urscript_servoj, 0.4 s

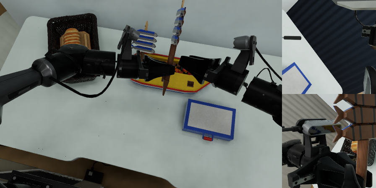R joints 3 98 -61 -86 -62 104, 390 -66 379, 35 91 -23, 57 -41 -72, 45. L joints -21 108 -68 79 -57 -105, 378 -22 347, 24 -96 -15, -60 -27 76, 14. Camera 116 -16 823, 36 8 -93, 23 -97 0
servoj([0.0485, 1.7172, -1.0651, -1.4948, -1.0894, 1.8179]) # right
rq_move(140) # right
servoj([-0.3606, 1.8806, -1.1828, 1.3845, -0.9992, -1.8266]) # left
rq_move(220) # left

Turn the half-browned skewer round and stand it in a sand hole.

servoj([0.1349, 1.7676, -1.1158, -1.4475, -1.0057, 1.8105]) # right
rq_move(137) # right
rq_move(255) # left
